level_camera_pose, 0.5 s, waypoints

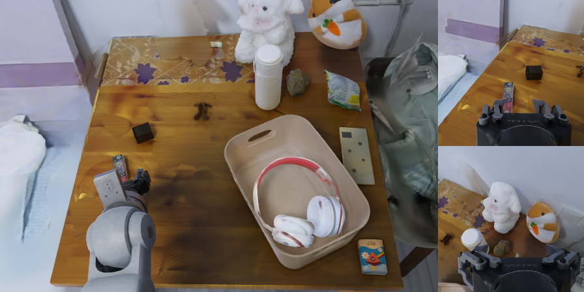R 221 546 695, -25 83 51, 90 1 44, 102. L -269 797 446, -24 62 74, 95 -2 32, 55. Camera 878, -7 84 54, 100 8 0
R555636424475583551590501544102 L433699362476562574595498532055

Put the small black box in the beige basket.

L434698376479578558594500534066
